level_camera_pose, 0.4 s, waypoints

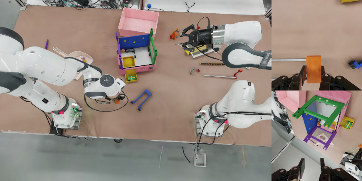R 233 665 517, -82 51 25, 10 56 -82, 32. L -132 1019 276, 2 100 -1, 100 -2 6, 29. Camera 1090, 1 95 32, 100 -1 0
R558666379418551525510556418032 L467755319502600499600498506029

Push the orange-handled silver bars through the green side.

R545664375419554524502543410048 L467743328508600496600492501000
